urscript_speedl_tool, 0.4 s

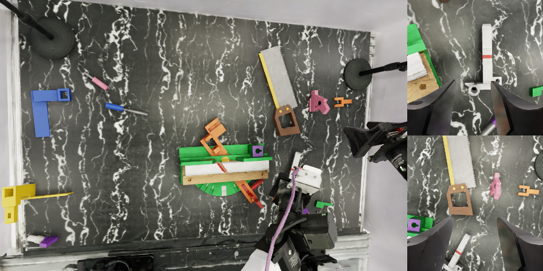R 446 454 -15, -10 69 72, 98 -5 18, 56. L 362 614 -178, 46 68 57, 89 -36 -29, 43. Camera 723, 18 98 -7, 98 -18 0

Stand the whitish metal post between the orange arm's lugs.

speedl(in_tool([0.014, 0.034, -0.015, -0.07, 0.08, 0.14]), a=5) # right
rq_move(100) # right
speedl(in_tool([-0.063, 0.040, 0.037, -0.01, -0.05, 0.02]), a=5) # left
rq_move(133) # left
